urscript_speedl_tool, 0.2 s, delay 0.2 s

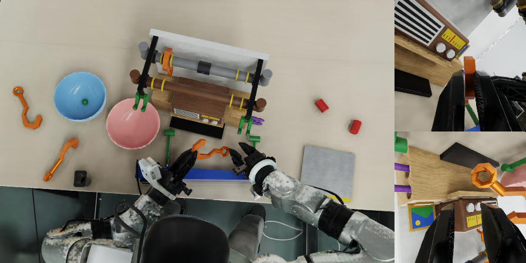R 92 835 183, -47 59 66, -86 -13 -50, 24. L -12 820 167, 60 -11 79, 53 -68 -50, 10. Camera 940, 0 97 26, 100 0 0

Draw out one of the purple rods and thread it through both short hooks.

speedl(in_tool([-0.005, -0.033, 0.006, 0.05, -0.19, 0.66]), a=5) # right
rq_move(180) # right
speedl(in_tool([0.000, 0.000, 0.000, 0.00, 0.00, 0.00]), a=5) # left
rq_move(255) # left
